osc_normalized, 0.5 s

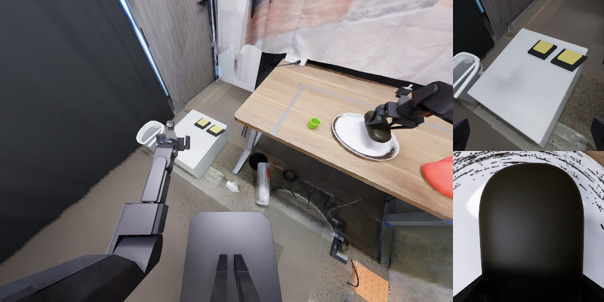R 574 -601 69, 19 -7 -98, -34 -94 1, 67. L 601 279 -52, 83 11 -54, 2 -99 -16, 99. Base. Camera 218 23 471, 50 0 -87, 0 -100 0

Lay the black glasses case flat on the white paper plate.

[-0.028, -0.082, -0.125, -0.007, -0.012, -0.013, 0.47, 0.000, 0.000, 0.000, 0.000, 0.000, 0.000, -0.99, 0.000, 0.000, 0.000]
